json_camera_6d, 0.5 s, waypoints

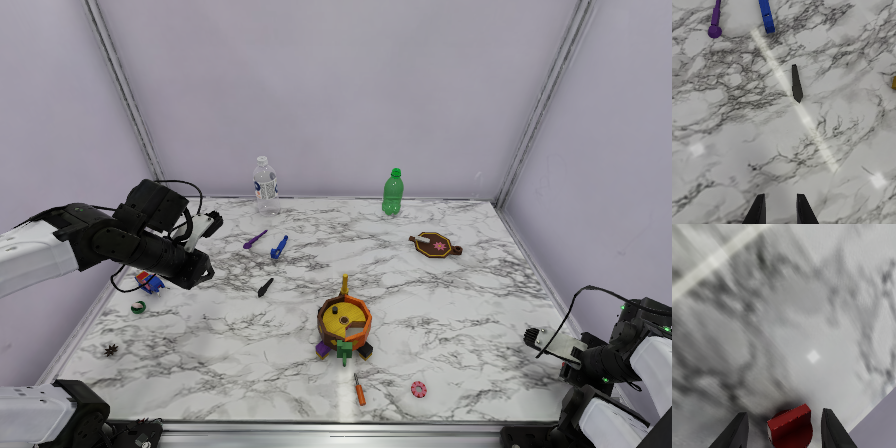R 466 294 647, 6 48 88, 58 -73 36, 39. L -260 95 636, 24 35 90, 88 32 -36, 20. Camera 659, 1 -77 -64
{"right": {"position": [0.466, 0.294, 0.647], "rotation": [-0.815, -0.486, 0.316, 0.577, -0.732, 0.363], "gripper": 0.039}, "left": {"position": [-0.260, 0.095, 0.636], "rotation": [0.412, -0.880, 0.236, 0.879, 0.316, -0.357], "gripper": 0.020}}

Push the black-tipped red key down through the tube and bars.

{"right": {"position": [0.467, 0.292, 0.648], "rotation": [-0.819, -0.482, 0.310, 0.570, -0.739, 0.359], "gripper": 0.015}, "left": {"position": [-0.260, 0.095, 0.636], "rotation": [0.412, -0.880, 0.235, 0.879, 0.316, -0.357], "gripper": 0.019}}
